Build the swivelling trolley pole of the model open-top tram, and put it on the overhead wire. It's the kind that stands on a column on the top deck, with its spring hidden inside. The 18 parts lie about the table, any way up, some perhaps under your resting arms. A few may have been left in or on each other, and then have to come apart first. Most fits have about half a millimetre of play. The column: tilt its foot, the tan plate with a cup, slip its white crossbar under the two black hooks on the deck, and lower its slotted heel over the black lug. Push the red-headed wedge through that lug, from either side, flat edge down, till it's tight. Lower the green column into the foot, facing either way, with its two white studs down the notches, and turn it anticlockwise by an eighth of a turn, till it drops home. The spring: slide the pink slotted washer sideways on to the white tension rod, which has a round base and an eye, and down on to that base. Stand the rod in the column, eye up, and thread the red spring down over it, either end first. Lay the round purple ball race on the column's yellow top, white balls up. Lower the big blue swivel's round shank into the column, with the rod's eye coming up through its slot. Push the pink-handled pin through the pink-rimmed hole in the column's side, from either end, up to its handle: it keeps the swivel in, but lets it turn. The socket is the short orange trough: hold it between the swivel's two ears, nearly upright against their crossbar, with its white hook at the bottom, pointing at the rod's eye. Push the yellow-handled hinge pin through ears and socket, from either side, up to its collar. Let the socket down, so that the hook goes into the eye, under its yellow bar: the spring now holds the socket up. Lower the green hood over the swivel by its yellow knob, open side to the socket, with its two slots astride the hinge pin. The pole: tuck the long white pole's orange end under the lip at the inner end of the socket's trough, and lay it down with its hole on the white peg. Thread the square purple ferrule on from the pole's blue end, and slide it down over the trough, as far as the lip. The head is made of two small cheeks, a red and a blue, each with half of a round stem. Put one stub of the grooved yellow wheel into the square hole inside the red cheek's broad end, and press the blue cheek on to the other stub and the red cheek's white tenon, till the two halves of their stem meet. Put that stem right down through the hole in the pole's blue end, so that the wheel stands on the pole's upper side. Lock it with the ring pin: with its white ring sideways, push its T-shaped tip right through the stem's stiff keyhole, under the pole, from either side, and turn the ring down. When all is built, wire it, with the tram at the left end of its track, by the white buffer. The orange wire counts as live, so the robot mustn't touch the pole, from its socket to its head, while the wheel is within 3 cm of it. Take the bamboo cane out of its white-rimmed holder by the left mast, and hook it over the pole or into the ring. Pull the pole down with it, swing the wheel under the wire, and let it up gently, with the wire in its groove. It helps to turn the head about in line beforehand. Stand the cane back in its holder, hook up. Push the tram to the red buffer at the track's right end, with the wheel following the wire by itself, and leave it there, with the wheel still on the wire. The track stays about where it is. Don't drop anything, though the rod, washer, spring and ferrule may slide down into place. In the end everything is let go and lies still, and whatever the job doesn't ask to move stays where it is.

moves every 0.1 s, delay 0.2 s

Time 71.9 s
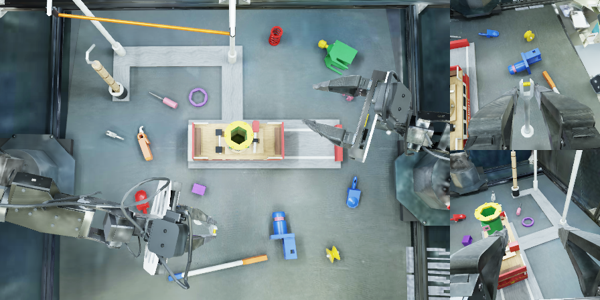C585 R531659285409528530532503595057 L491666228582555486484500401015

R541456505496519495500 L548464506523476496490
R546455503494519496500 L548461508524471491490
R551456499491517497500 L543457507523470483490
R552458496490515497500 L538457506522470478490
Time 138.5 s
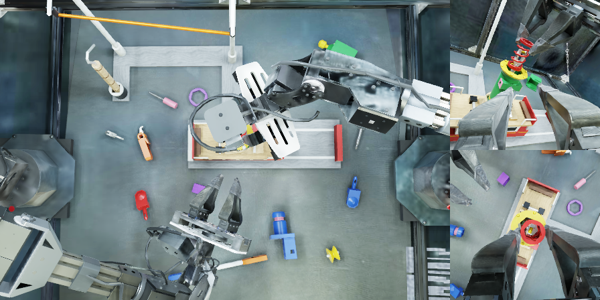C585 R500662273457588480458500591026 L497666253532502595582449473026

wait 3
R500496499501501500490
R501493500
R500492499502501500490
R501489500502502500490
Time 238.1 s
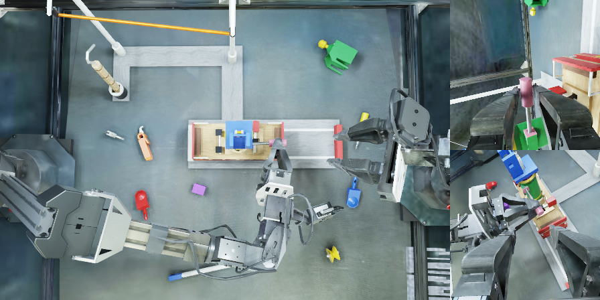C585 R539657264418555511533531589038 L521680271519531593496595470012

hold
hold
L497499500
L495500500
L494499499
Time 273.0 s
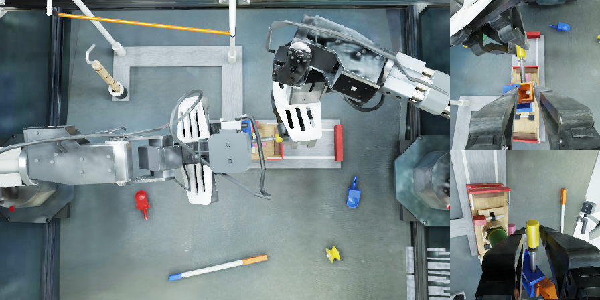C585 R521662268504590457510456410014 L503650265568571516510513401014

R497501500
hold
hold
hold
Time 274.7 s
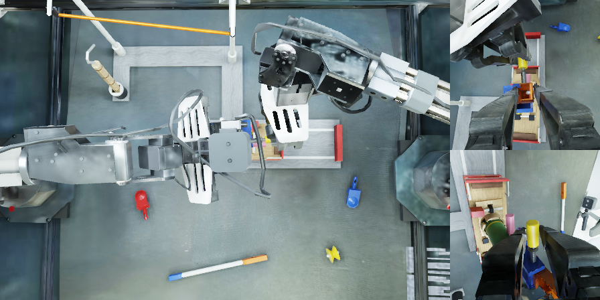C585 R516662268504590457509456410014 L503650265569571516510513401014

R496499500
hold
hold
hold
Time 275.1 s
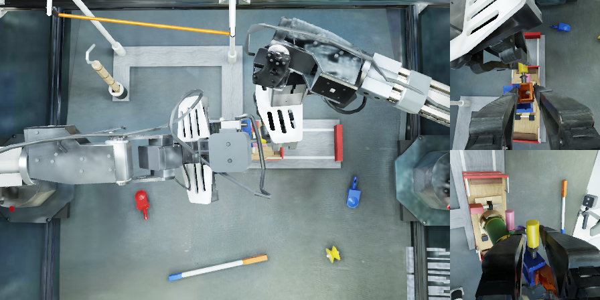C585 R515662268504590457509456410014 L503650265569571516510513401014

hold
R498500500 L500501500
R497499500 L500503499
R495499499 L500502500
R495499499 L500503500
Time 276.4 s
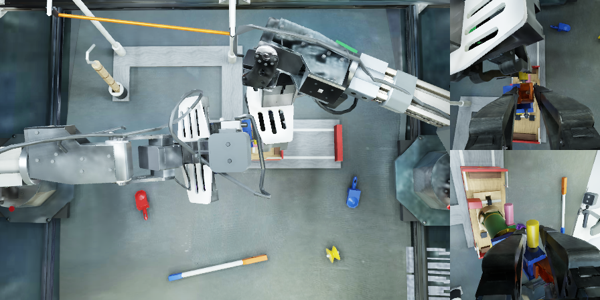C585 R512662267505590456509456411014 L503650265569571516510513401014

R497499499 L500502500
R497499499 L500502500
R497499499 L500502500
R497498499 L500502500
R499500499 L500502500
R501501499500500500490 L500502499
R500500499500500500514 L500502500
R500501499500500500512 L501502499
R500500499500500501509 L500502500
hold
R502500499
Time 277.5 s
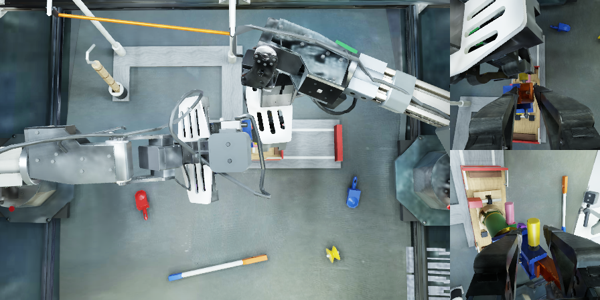C585 R511662267505590457508456410024 L503650265569571516510513401014

R503499499
R502491502
R501483506
R499476511
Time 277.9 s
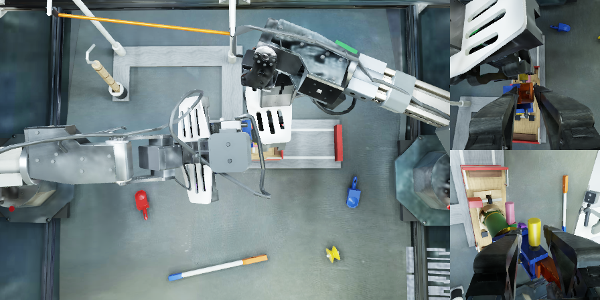C585 R511662267505590456508456410024 L503650265569571516510513401014

R498477514
R511478502501491508500
R523479488503482517500
R532476478506476525500 L500501498505500501490
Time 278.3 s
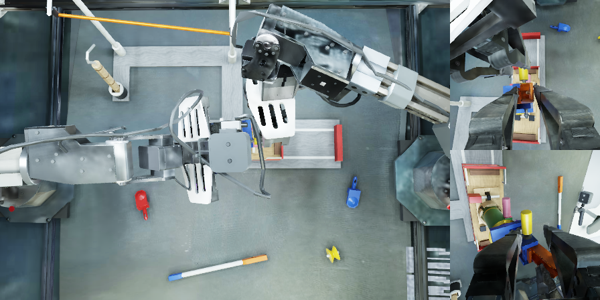C585 R511655269505590456512456411024 L503650265569571516510513401014

R535476473507474528500 L500501496511500501490
R535480472509474528500 L501501494516501501490
R534483472510475528500 L500502494517501501490
R532485474511476528500 L500502496518501501490
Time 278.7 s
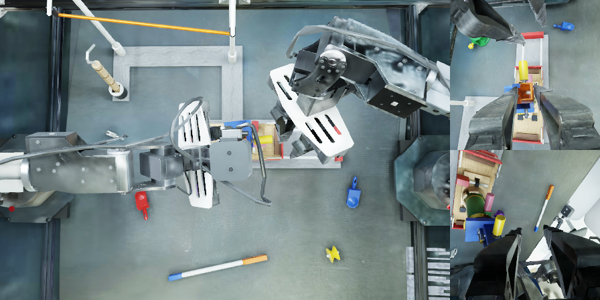C585 R522648262491592461549470418024 L503651265568570521510520403014

R531487476513476529500 L500502496518500502490
R530489477514477529500 L500502497516500502490
R530490478514477528500 L500501498513500501490
R528491479515478528500 L500502499511500501490
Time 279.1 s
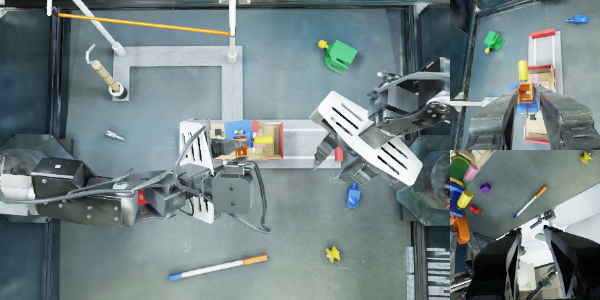C585 R534641252469590468577504436024 L504651263568565535509540409014

R528493480516479528500 L499501499511500501490
R526493480517480529500 L499501500507499500490
R526494481517481529500 L499500501503499500490
R525494483518482529500
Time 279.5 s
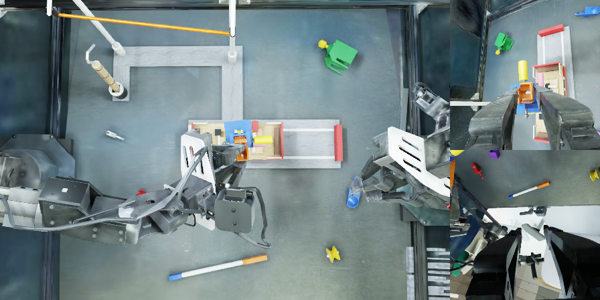C585 R546637245446580473583544464024 L504652262567561543508552415014

R524494483518483529500
R521496485516485526500
R517497488514488523500
R507499494509493514500
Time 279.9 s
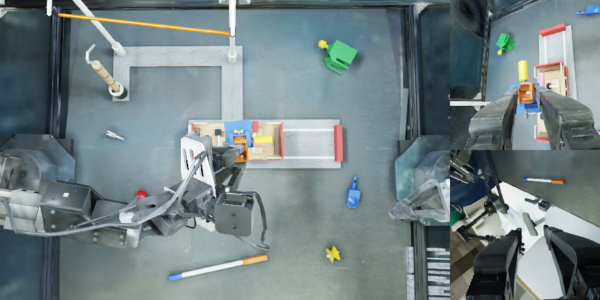C585 R556633238425561475564576495024 L504652262567560544508553416014

R499502498504497505500
R495503501
R494504502
R494504502
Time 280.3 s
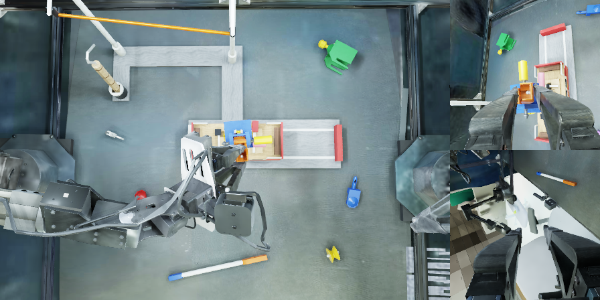C585 R561632235418550473550586508024 L504652262567560544508553416014

R493504503
R494503502
R496503502
R498501501
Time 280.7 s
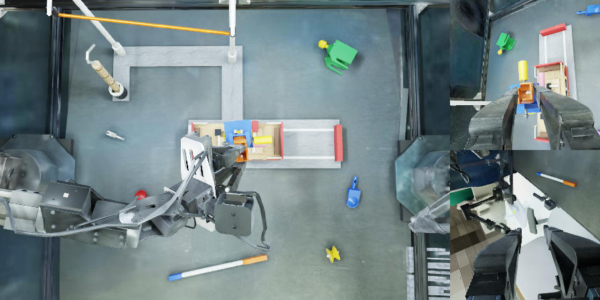C585 R560633235418551473551586509024 L504652262567560544508553416014

hold
hold
hold
hold
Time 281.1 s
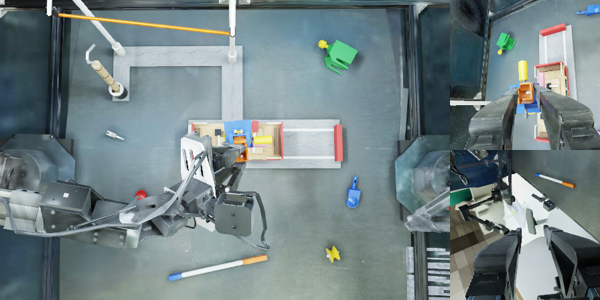C585 R559633235419552474551585509024 L504652262567560544508553416014

L500500500500500500514
L500499500500500500512
L501499500500500500509
L501497500
L500496500
L500496500
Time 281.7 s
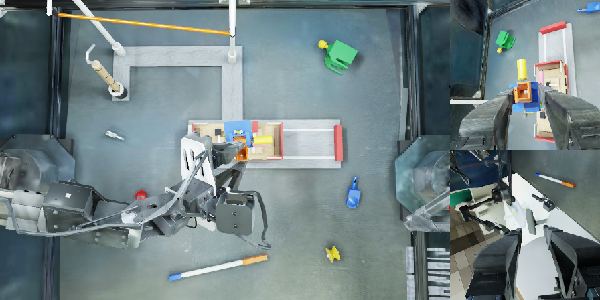C585 R559633236419552474551585509024 L503653262566561544508553416025

L500496500
L501496500
L501496500
L500497500
L500498500
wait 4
R495508513506501496500 L496495497
R491517525513502492500 L492492495
R487526543520504487500 L487489491
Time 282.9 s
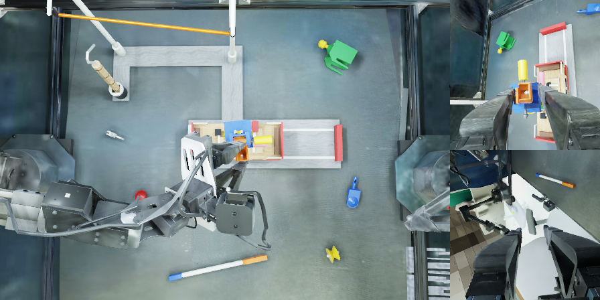C585 R559634236419552474552585510024 L503652262566560544508553416025

R486529552523502483500 L484488487
R487532557522500480505 L482491488506509501500
R489532561520500479505 L482495491511517502500
R492532561517498479505 L478502504519522505500
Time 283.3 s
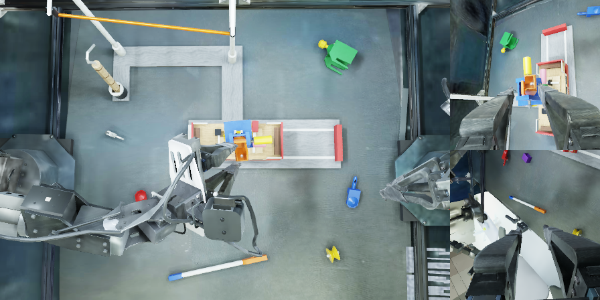C585 R555644249430570488566570527025 L499647260567559544508554416025

R493531561516497480500 L473507514524524506500
R495531562513496480500 L469511522527523507500
R497530562512494481500 L468513527528521506500
R499530562509492482500 L471515522525518506500
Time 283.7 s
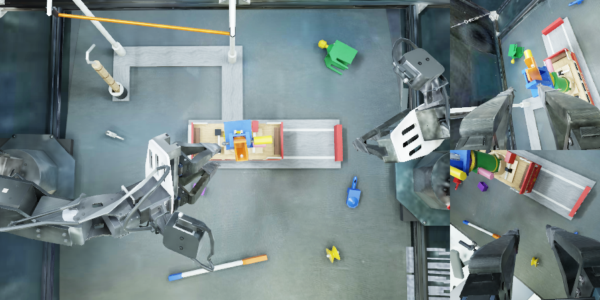C585 R552657270451587502580543542030 L492645261577552538484572433025

R500528563508491484500 L474515519523516506500
R500528562507490485500 L484513510513509504500
R500528562507489486500 L493513504504503503500
R500528561506487488500 L498514499500501503500
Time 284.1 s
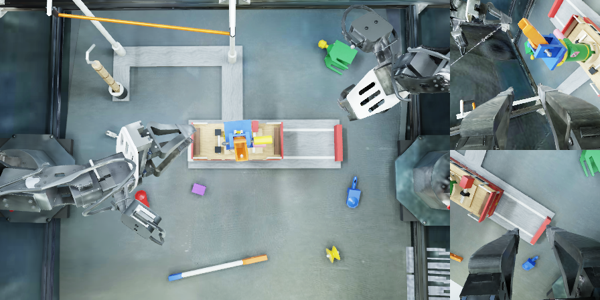C585 R551669289471595506582522553030 L483645269582544536469587462025

R501528561505486489500 L500514499500500503500
R502529561503485490500 L500513499499500503500
R503530560502484490500 L500513499499500503500
R503535553499482491500 L500511499499500503500
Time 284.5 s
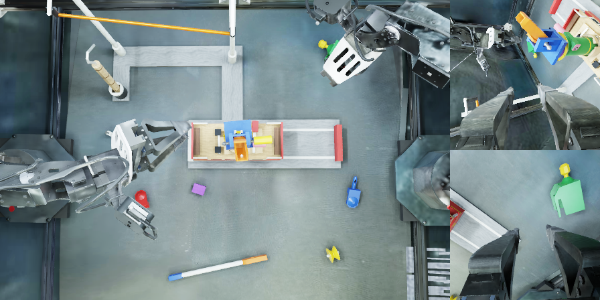C585 R551684311489599506571504570030 L481645270583543535468589467025

R503540546495481491500 L501507499
R503533530496487495500 L500505499
R502525516498494498500 L500502499
R500508507
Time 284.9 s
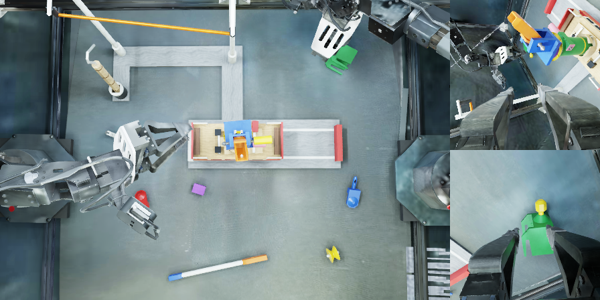C585 R552700327501600499553500585030 L481648270582545535466588466025

R498495506502500502500
R499489504503500502500
R499487504503500502500
R499487504503500502500
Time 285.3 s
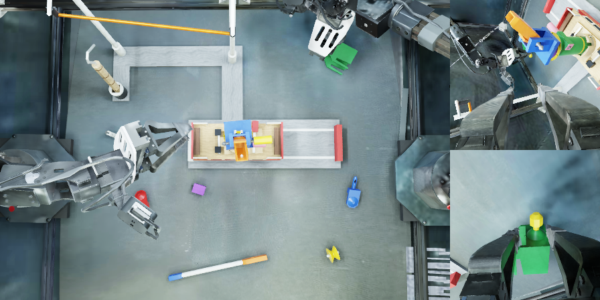C585 R552708329503600496551501586030 L481648270582545535466588466025

R499487504503500502500
R500488503502500502500
R500490503
R500493502
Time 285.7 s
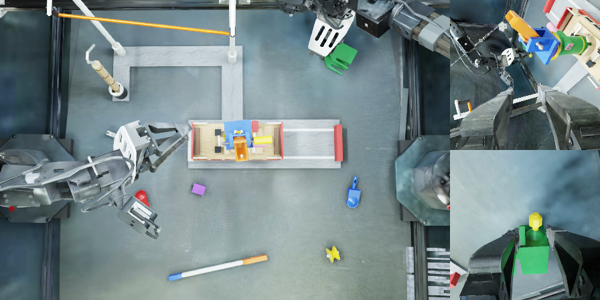C585 R552707330503600497550501586030 L480648270582545535466588466025

R499495502
R500498501
hold
hold
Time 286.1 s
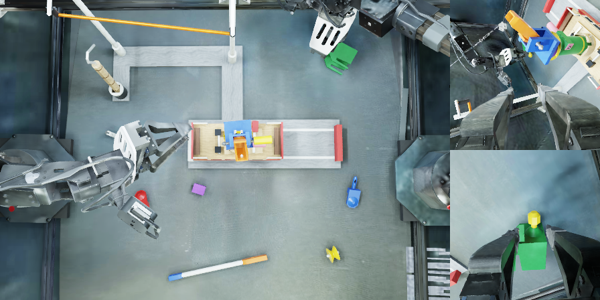C585 R552705330502600498550500587030 L480648270582545535466588466025

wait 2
R501505500500501500500
R501510500
R502514501501502501500
R504518498
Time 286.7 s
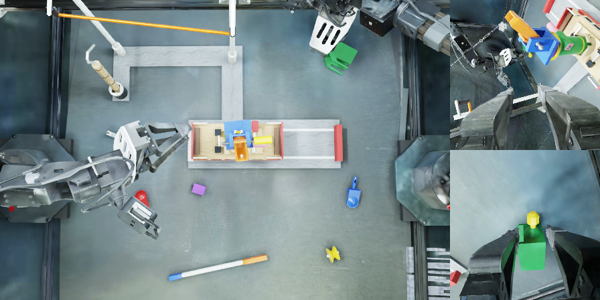C585 R552705331501600499550500586030 L480648270582545535466588466025

R504516497
R504516496498502499500
R504517495497502498500
R504517495498501498500
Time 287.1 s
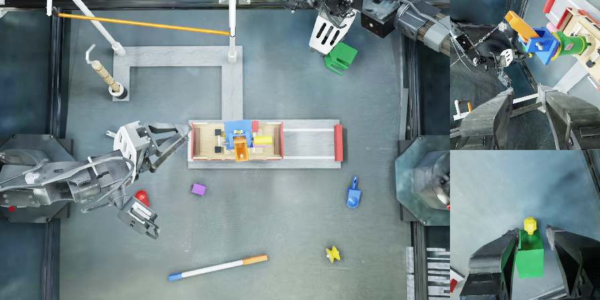C585 R551707332499600502551499586030 L480648270582545535466588466025

R504517495498501498500
R504518495
R504518495497501498500
R504515495497501498500
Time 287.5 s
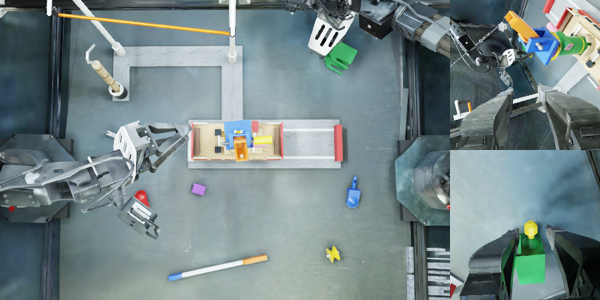C585 R551709332498600502552499586030 L480648270582545535466588466025

R504512495498500498500
R504510494
R504510494
R503509495
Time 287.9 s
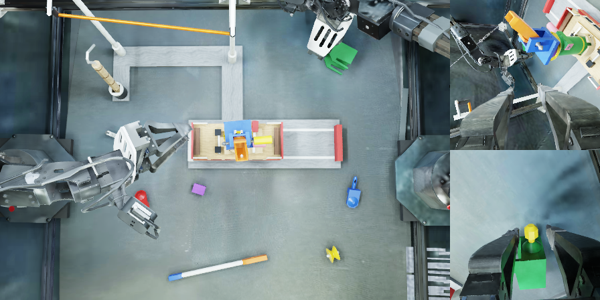C585 R551711332498600502552499585030 L480648270582545535466588466025

R503509495498500498500
R503507496
R502505497
R501503498
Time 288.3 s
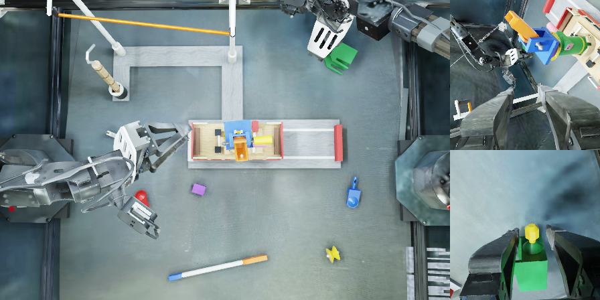C585 R552712331499600501552500586030 L480648270582545535466588466025

hold
hold
hold
hold
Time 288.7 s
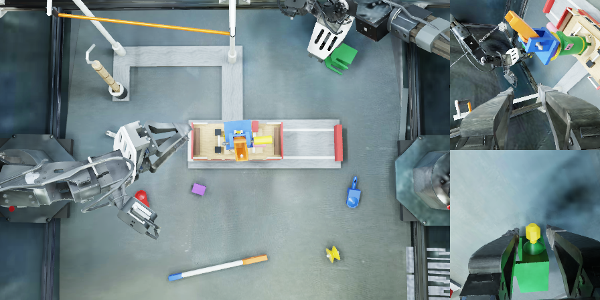C585 R553713331500600500552500585030 L480648270582545535466588466025

R500500500500500500470
R500500500500500500470
R500500500500500500483
R500500500500500500485
R500500500500500500485
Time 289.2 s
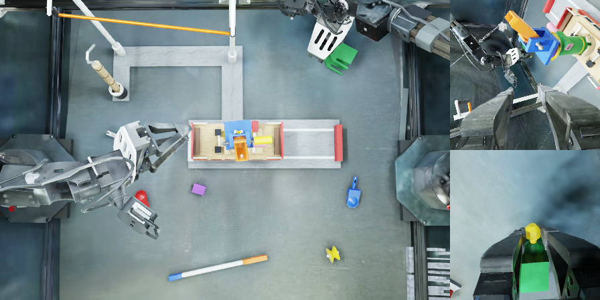C585 R553713331500600500552500585016 L480648270582545535466588466025

R500500500500500500485
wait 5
R500494500
R500487500
R500477501
R497467503
R487451502515500506490
R478440499528500509490
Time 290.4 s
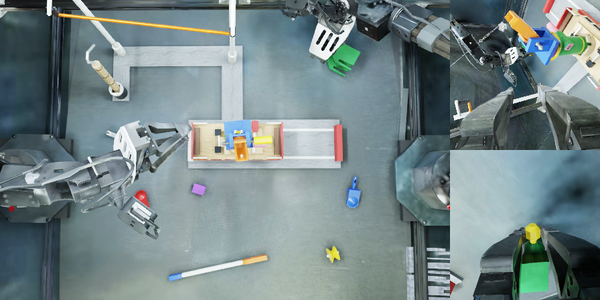C585 R554711329502600497552501585016 L480649270582545535466588466025

R464437489533496515490
R455440480531492519490
R453445476527490523490
R452446474524489525490
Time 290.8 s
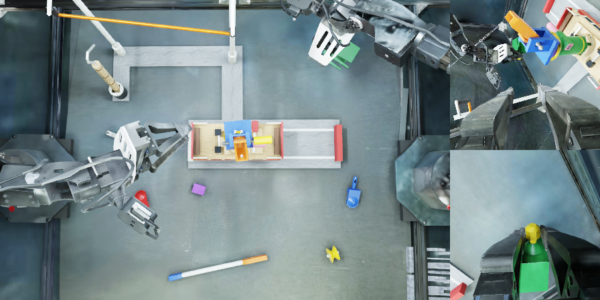C585 R548696329494597522554485583016 L480649270582545535466588466025

R452446472521487527490
R453447469519485528490
R455447466517483528490
R457448463515482528490
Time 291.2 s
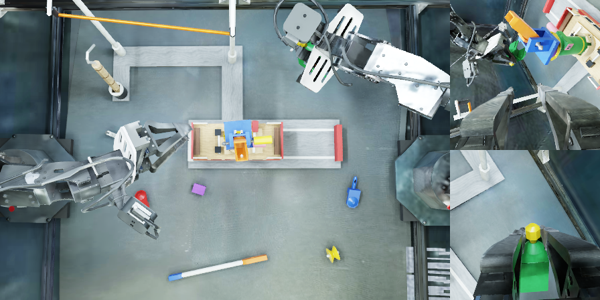C585 R532678320465582546550475583016 L480649270582545535466588466025

R459447459512481528490
R461447457510480528490
R464448454507478527490
R466448452506477527490
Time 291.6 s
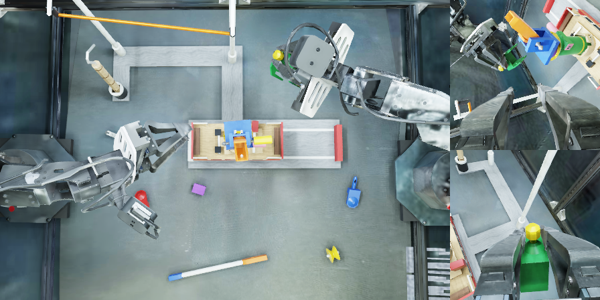C585 R516659306428552546541477588016 L480649270582545535466588466025

R470449448502476526490
R473449446498475526490
R478453445492472524490
R482457446488470522490
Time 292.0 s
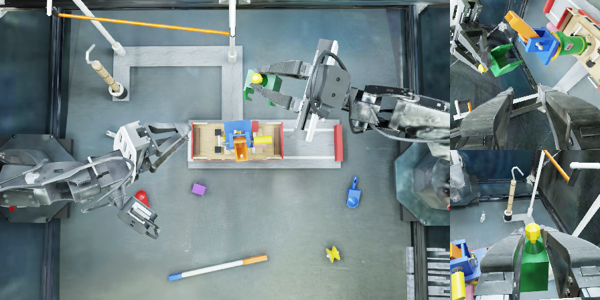C585 R505644293408527530526482595016 L480649270582545535466588466025

R488474465491478515490
R493489485495487509490
R496501498497495504490
R497504501498498502490
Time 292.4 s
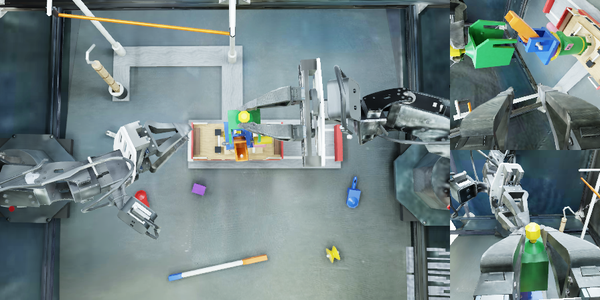C585 R499632274400503495495498600016 L480649270582545535466588466025

R498505502
R498503503
R498501502
R498501503
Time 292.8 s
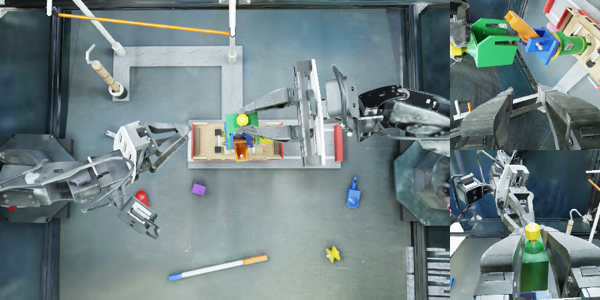C585 R498632273400501492492500600016 L480648270582545535466588466025

R498501502
R498501502
R499500502
hold
hold
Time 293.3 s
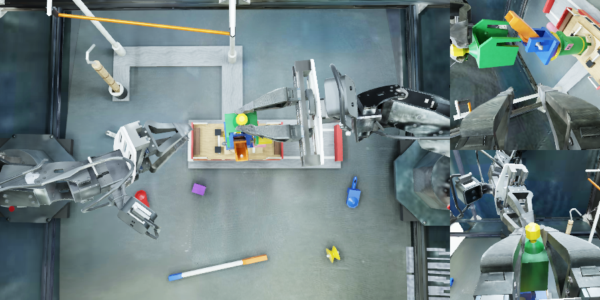C585 R498633273400501492492500600016 L480648270582545535466588466025

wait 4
R499501501
R497502503500498500490
R497504503
R498504502
R499503500
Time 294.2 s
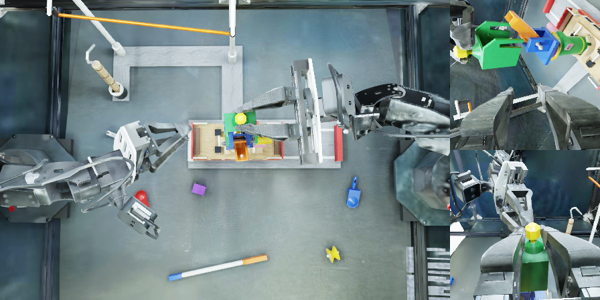C585 R498634274400501491491501600016 L480648270582545535466588466025

R499503499
R500505499
R500507499
R501506498
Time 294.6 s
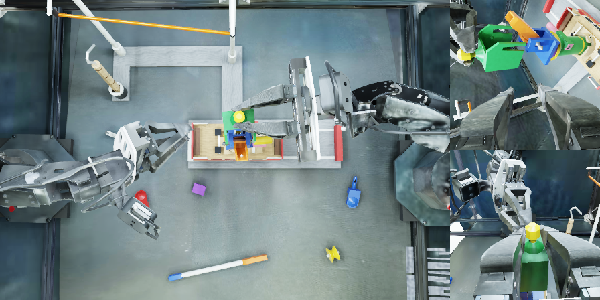C585 R497635274400500490490500600016 L480648270582545535466588466025

R501505499
R501504499
R500504498
R500504498
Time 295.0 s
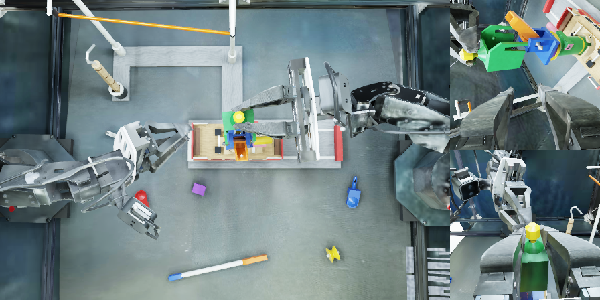C585 R497636274400500490490500600016 L480648270582545535466588466025

R501503498
R501503500
hold
hold
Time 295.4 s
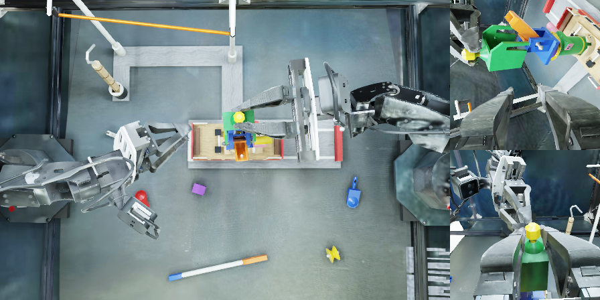C585 R497636274400500491491501600016 L480648270582545535466588466025

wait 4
R500501499
R501502499501501500490
R501504498
R500505499
R500505498
R499505497
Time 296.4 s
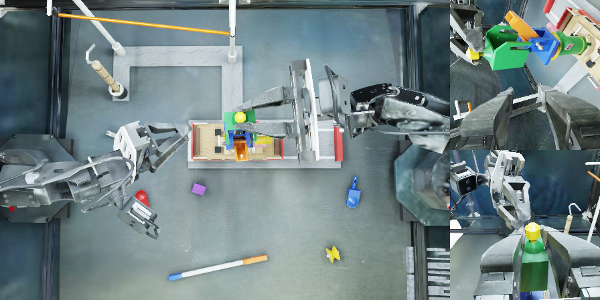C585 R498638275400501492492499600016 L480648270582545535466588466025

R499507497
R499507496
R499507497
R499508496
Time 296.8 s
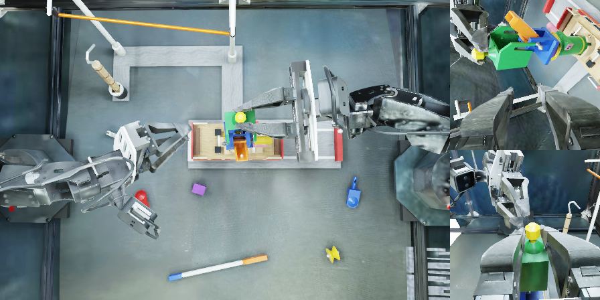C585 R498640275400501492492499600016 L480648270582545535466588466025

R499511497
R499512497
R500500500500500500490
R500500500
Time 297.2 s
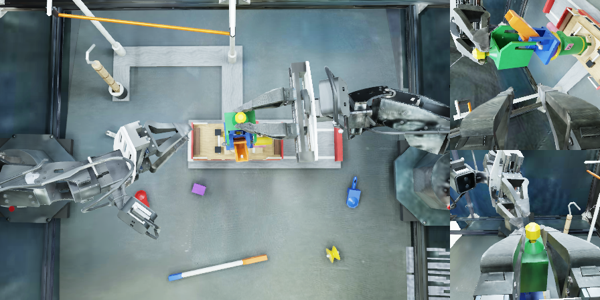C585 R498640275400499492492500600016 L480648270582545535466588466025

hold
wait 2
R500499499
R500497500
R499497499501500501490
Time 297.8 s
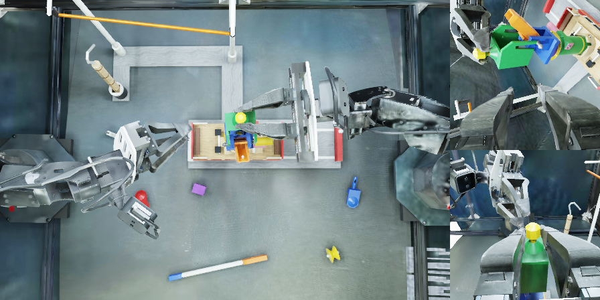C585 R498640275400499492492500600016 L480648270582545535466588466025

R499497497
R499498496501499502490
R499497494
R499498494501498502490
